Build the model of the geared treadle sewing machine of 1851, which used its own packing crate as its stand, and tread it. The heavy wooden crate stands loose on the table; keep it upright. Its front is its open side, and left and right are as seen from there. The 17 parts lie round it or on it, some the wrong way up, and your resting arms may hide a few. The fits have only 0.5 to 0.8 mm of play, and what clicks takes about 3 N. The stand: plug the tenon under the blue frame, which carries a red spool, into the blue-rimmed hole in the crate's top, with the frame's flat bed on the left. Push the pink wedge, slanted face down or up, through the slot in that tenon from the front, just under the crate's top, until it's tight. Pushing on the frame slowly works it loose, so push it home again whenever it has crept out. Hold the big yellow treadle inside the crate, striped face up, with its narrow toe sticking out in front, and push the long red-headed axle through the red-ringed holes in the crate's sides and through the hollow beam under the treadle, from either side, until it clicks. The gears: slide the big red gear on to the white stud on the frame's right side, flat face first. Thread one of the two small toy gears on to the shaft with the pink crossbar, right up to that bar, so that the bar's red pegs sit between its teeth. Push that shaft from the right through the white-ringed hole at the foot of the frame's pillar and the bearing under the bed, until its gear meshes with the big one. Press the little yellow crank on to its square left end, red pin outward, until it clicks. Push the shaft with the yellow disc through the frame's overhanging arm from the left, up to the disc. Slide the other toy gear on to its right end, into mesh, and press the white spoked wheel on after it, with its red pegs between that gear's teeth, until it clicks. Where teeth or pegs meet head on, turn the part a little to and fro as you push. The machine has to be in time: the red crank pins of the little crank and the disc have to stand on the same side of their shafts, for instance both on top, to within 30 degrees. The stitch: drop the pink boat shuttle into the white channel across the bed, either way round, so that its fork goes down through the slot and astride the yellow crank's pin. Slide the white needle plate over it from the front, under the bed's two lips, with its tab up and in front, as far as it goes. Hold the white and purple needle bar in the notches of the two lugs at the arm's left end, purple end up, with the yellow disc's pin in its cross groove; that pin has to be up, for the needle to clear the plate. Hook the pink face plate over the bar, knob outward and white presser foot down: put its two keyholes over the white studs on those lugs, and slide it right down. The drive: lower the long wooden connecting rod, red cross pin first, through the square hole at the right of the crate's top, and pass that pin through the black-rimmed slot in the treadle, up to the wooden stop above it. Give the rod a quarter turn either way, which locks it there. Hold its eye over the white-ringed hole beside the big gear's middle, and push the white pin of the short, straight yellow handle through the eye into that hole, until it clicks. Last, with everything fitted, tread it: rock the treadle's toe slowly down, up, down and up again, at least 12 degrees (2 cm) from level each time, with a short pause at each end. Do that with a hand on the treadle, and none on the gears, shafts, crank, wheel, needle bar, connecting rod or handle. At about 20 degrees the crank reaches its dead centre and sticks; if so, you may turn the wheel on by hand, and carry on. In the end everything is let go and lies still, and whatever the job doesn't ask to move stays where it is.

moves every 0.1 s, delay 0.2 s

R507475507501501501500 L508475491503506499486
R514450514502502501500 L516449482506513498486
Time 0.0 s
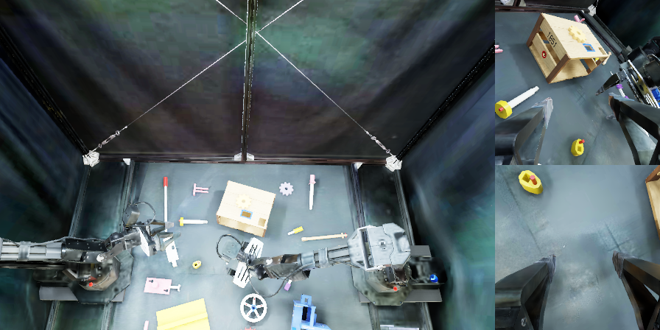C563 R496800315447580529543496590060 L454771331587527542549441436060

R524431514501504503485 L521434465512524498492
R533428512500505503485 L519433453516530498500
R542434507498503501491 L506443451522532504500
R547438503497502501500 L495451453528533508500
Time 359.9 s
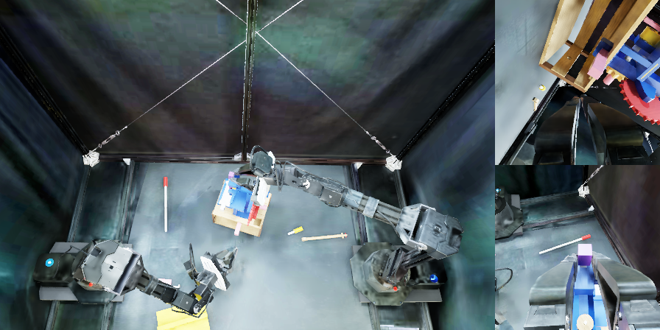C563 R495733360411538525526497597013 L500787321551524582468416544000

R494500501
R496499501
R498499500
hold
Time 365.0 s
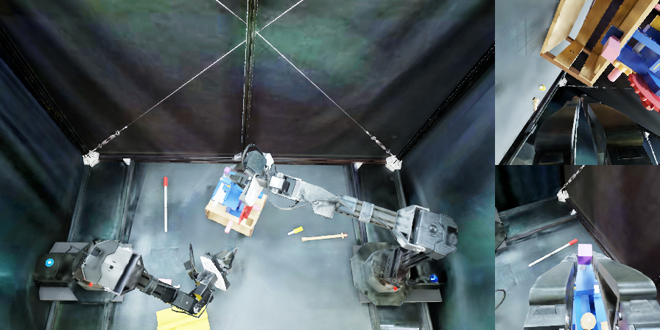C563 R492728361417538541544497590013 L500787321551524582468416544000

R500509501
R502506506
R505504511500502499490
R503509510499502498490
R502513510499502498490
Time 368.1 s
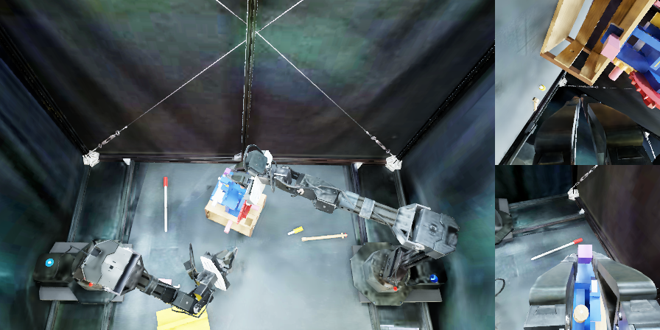C563 R492730361413538532532494595013 L500787321551524582468416544000

R503503500497498500490
R502504500497499500490
R503504503
R503503503
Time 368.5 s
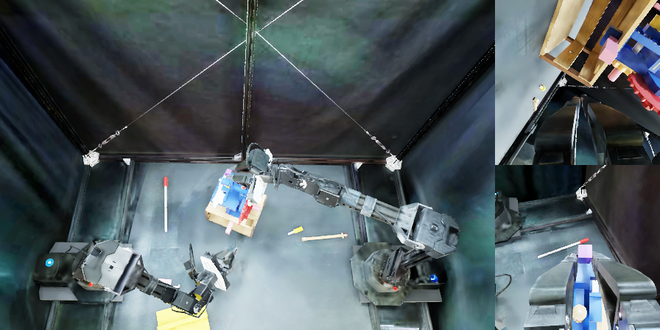C563 R493730360411538526527496596013 L500787321551524582468416544000

R503503504
R503502505
R503502505
R503503505
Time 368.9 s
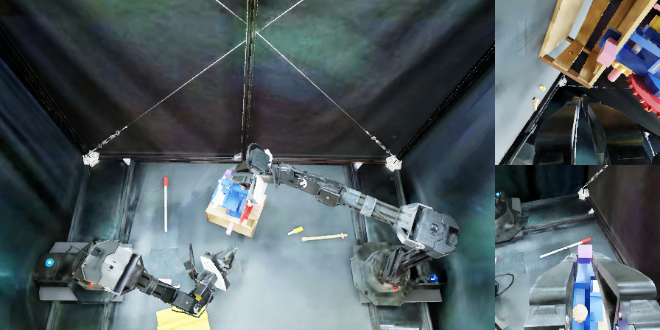C563 R493730360411538525526497596013 L500787321551524582468416544000

R498503503
R494503501
R491502500500499499490
R488502499
R488502497
R489501498
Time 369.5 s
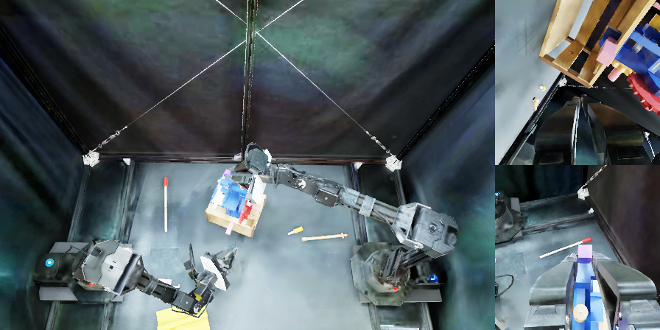C563 R492730360411538526527497596013 L500787321551524582468416544000

R491499501
R493497504
R494497505
R494497503
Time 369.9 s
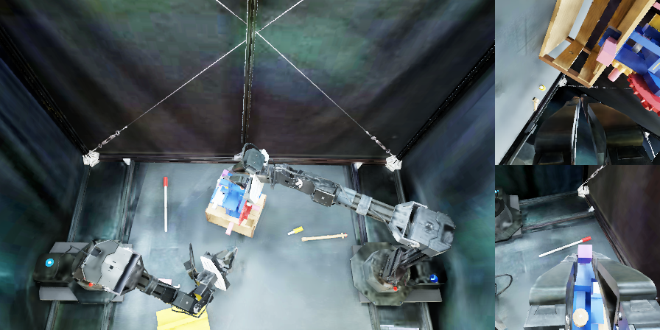C563 R491731360412540525526497596013 L500787321551524582468416544000

R495497503
R496498503
R496498502
R496497502
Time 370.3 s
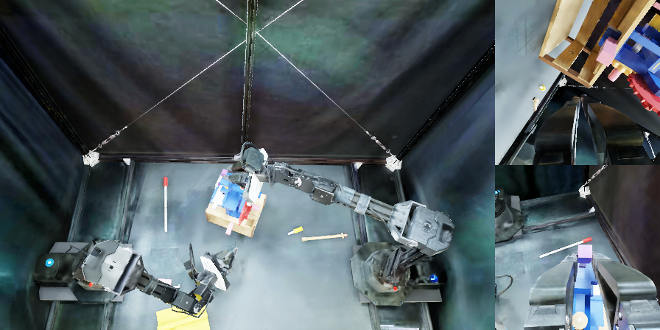C563 R490731361411540525526498597013 L500787321551524582468416544000

R496498502
R497498502
R498498501
hold
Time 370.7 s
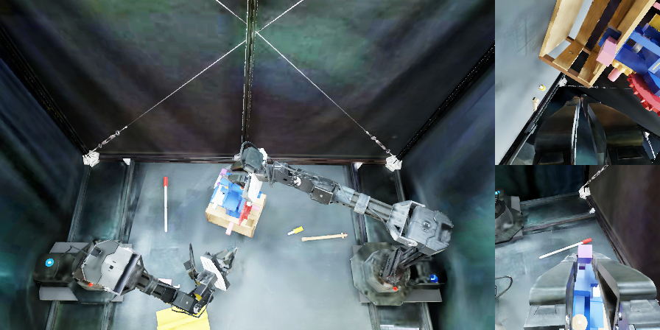C563 R489731361411539524526497597013 L500787321551524582468416544000

hold
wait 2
R499503501499499495490
R499504503498497491490
R498503503497495489490
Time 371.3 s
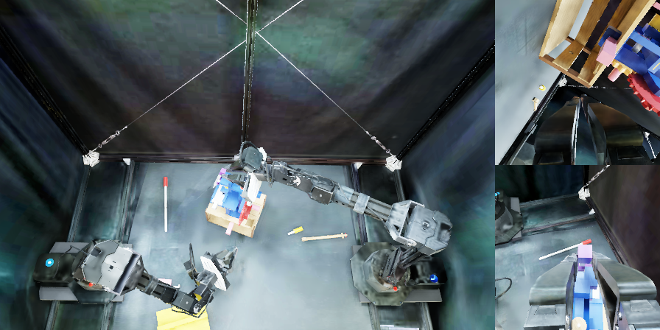C563 R489731361411539525525497597013 L500787321551524582468416544000

R498502503497495489490
R498501502497495489490
R498501501497495489490
R498501501497495489490
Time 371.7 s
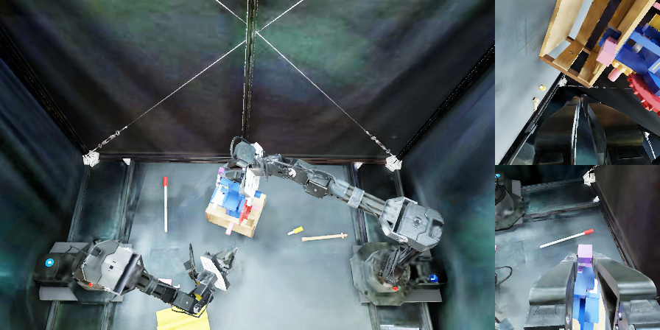C563 R488731362416551519520497598013 L500787321551524582468416544000

R499500502497495489490
R500499502498497493490
R501499500499499496490
R501498500
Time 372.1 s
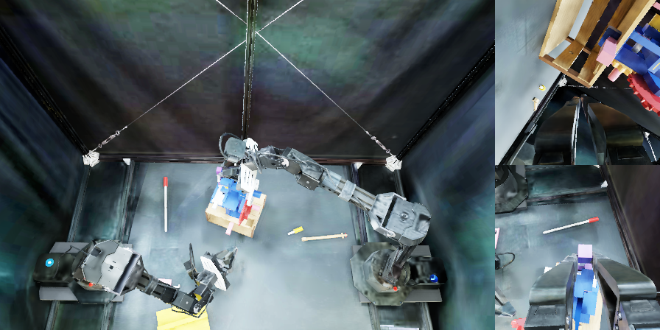C563 R487732363422561512513498599013 L500787321551524582468416544000

R501498500
hold
hold
hold
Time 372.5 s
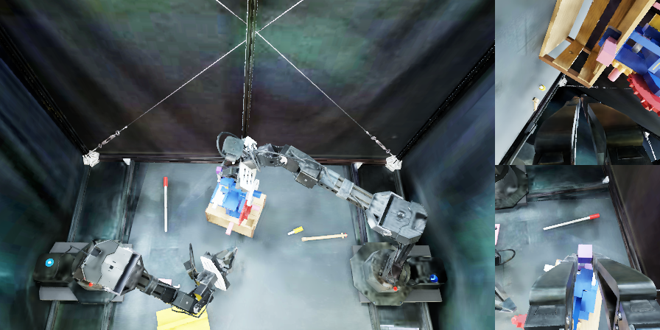C563 R487732363423563511512498599013 L500787321551524582468416544000

R503499499
R505499499502500500490
R506497498501500501490
R506496496
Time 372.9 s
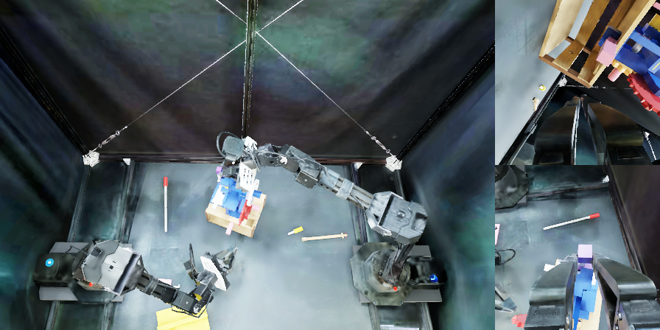C563 R487732363424563511513498599013 L500787321551524582468416544000

R506493496
R506493496
R505494496
R504496496
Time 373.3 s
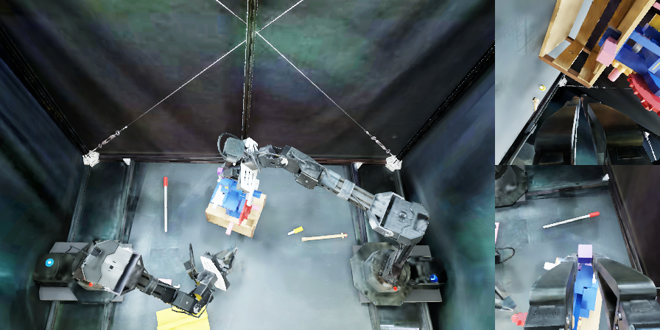C563 R488733363424564511513498599013 L500787321551524582468416544000

R504495496
R504495496
R504495496
R503495496
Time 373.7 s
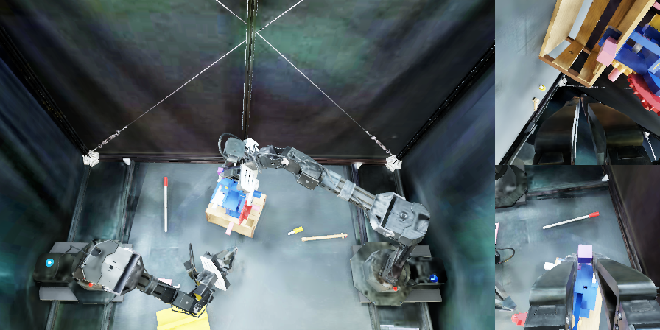C563 R488733362423563512513498599013 L500787321551524582468416544000

R503495496
R502496497
R501499498
hold
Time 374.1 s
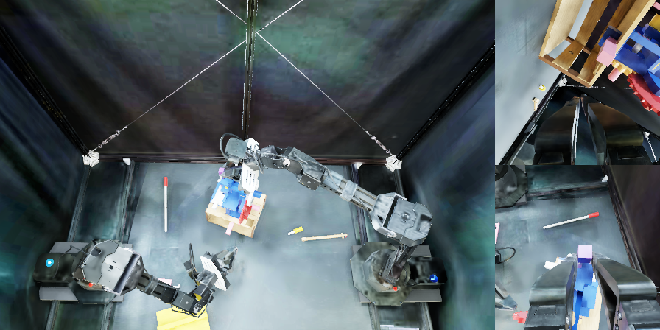C563 R489732362423563512513497599013 L500787321551524582468416544000

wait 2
R501501501
R501502501499501499490
R500502500
R499501498499501500490
R499500498
R499500498
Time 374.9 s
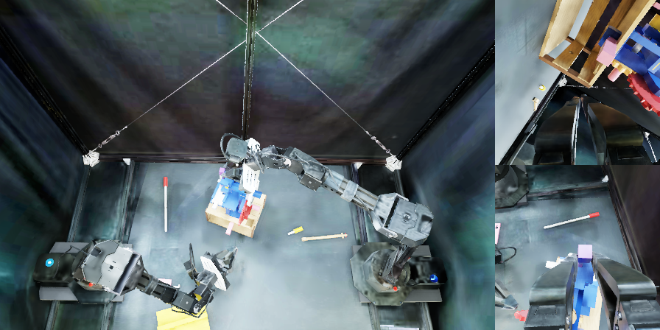C563 R489731362423563512513498599013 L500787321551524582468416544000

R501500499500500501490
R501500499
hold
hold
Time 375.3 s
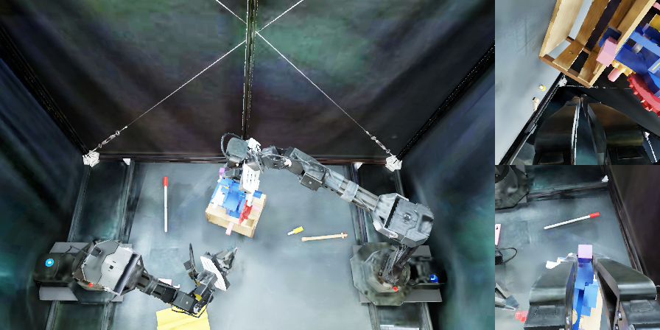C563 R489731362423562512514498599013 L500787321551524582468416544000

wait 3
R496502499
R492504499500499499490
R489505499
R487507499499499498490
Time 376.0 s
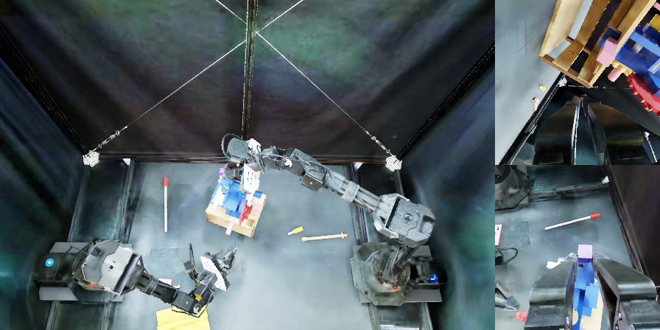C563 R489731361422562512514498599013 L500787321551524582468416544000

R489507499
R491506504
R492504507499502500490
R491504509
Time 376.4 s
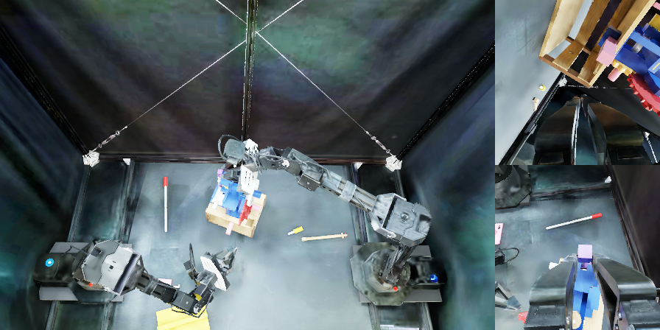C563 R487731360423563511512498599013 L500787321551524582468416544000

R492504510
R494504508
R495506506
R495505506
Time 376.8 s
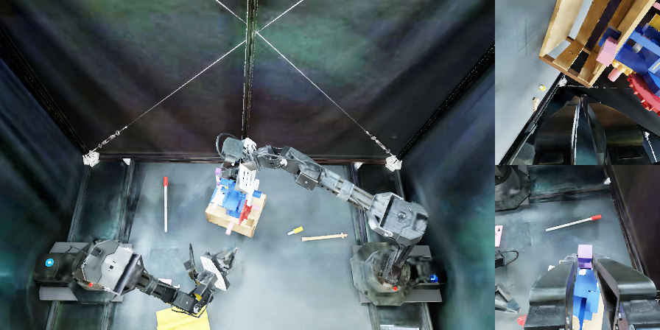C563 R486731361423563511513498599013 L500787321551524582468416544000

R495505506
R495506506
R495506506
R497504505
R498501504
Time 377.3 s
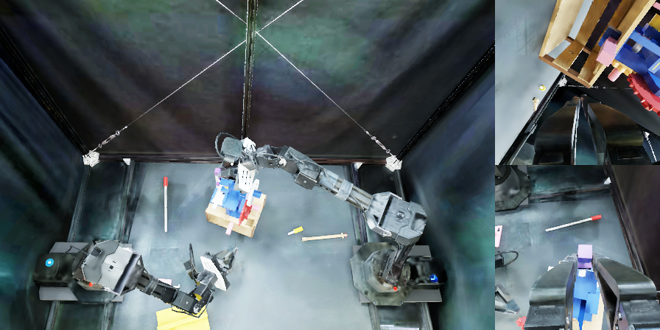C563 R486732362423563511513499599013 L500787321551524582468416544000

R499500502
hold
hold
hold
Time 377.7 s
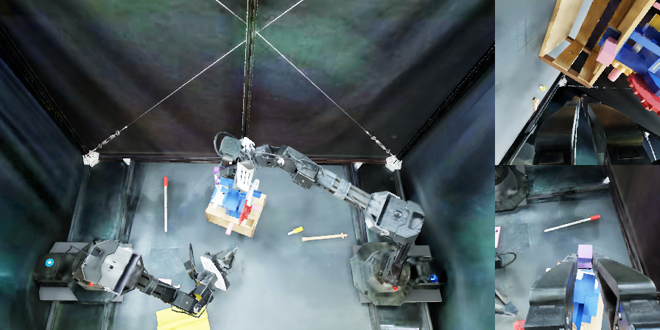C563 R485732363423563511513499599013 L500787321551524582468416544000

R501501500500505499490
R502501500499510498490
R503500497500511497490
R502498491500510497490
R503495490501510498490
R504493492501511498490
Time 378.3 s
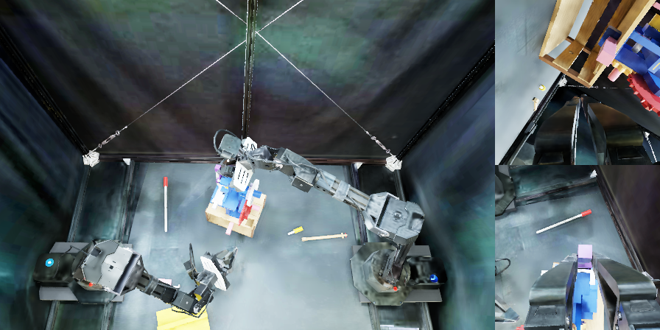C563 R486733365427565520527500596013 L500787321551524582468416544000

R504492492501511498490
R504491492501511498490
R503491493502506499490
R502491494503502500490
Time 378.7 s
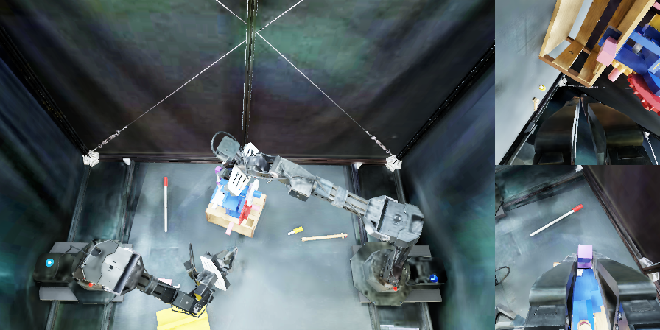C563 R486734364433568530542501591013 L500787321551524582468416544000

R502492497
R502492497
R502492496
R501492495
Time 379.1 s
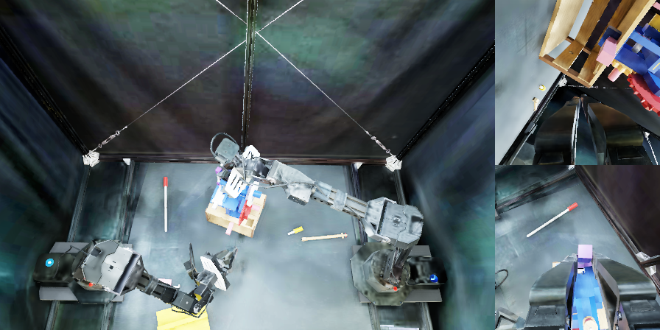C563 R487734363435568534546499589013 L500787321551524582468416544000

R502492496
R501494496
R501498498
hold
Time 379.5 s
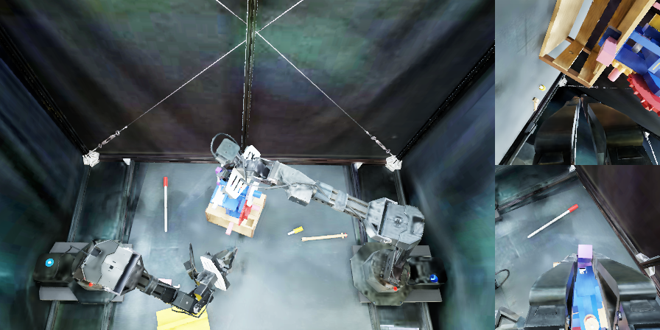C563 R487732362435567534545499589013 L500787321551524582468416544000

hold
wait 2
R502505500
R503508499499500499490
R502506500
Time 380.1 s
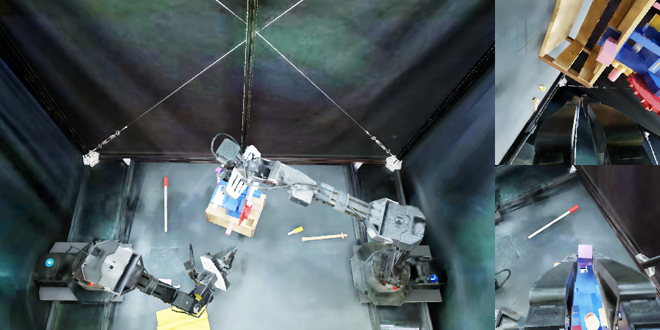C563 R487732362434567534545499589013 L500787321551524582468416544000

R503503499
R503501499
R504497498
R504493498
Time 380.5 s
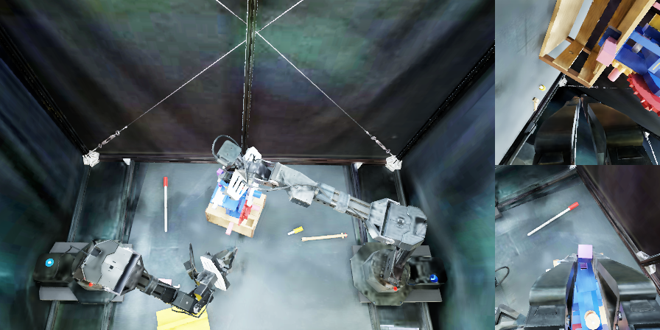C563 R488733361435568534545499589013 L500787321551524582468416544000

R503494498
R502495498
R501495500
R501494500
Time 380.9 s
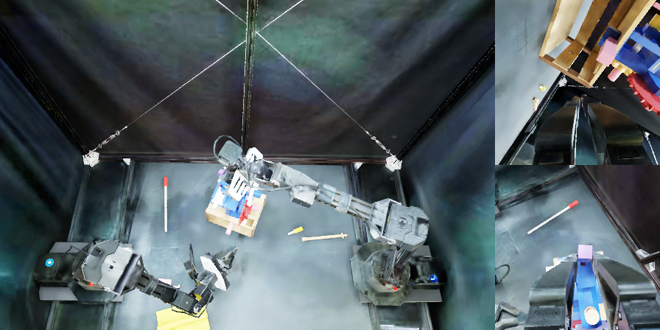C563 R489733361435568534545499589013 L500787321551524582468416544000

R500495500
R500495500
R500496500
R500497500
R500497500
hold
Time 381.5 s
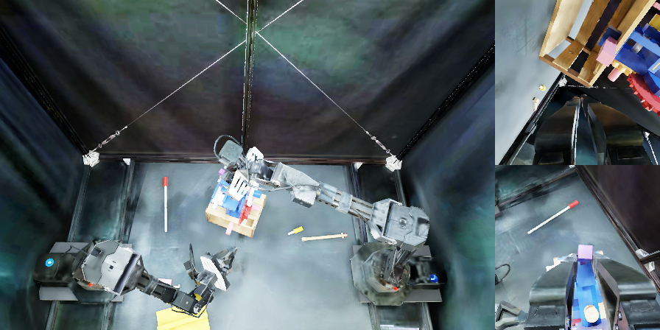C563 R489732361435568534545499589013 L500787321551524582468416544000

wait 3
R503502504
R504503507500501499490
R506504509
R505504508
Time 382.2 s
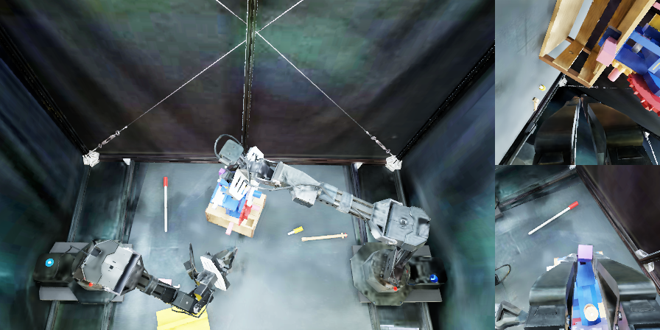C563 R489731361435568534545499589013 L500787321551524582468416544000

R504502508
R504501508501501500490
R503501505
R502502502501500501490
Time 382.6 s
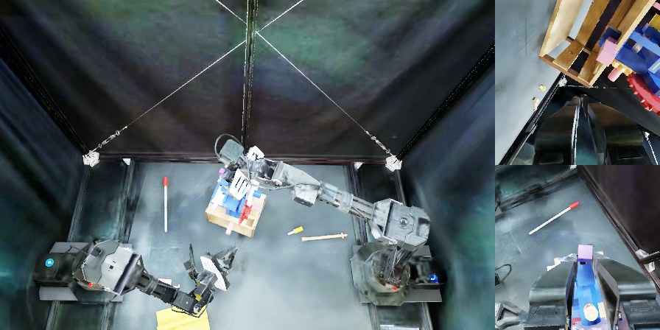C563 R489731361435568533545499589013 L500787321551524582468416544000

R501502500
hold
R501502500
R501503501
R501504501
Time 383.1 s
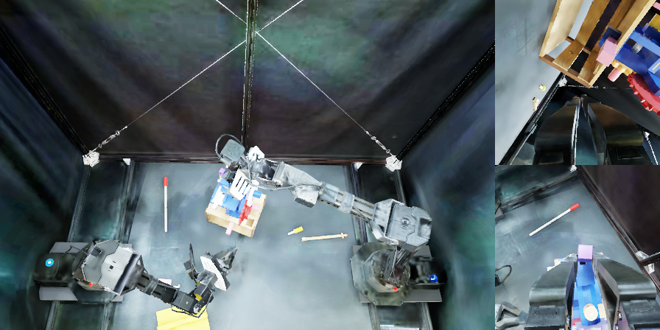C563 R489731361434567534545499589013 L500787321551524582468416544000

R501504502
R501505502
R501504502
R501504501
R501504501
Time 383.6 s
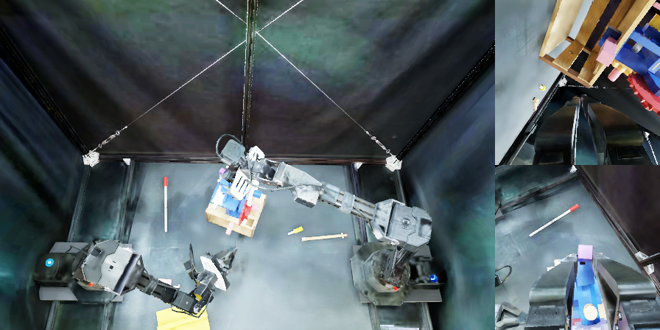C563 R489730361433566534545499589013 L500787321551524582468416544000

R500503500
R500502500
R500502500
R500502500
R500502500
R500502501
R500502500
R500502500
R500502500
R500502500
hold
R500502500
R500502500
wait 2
R500502500
R497503502
R494504503
R491503505500500499490
R490502505
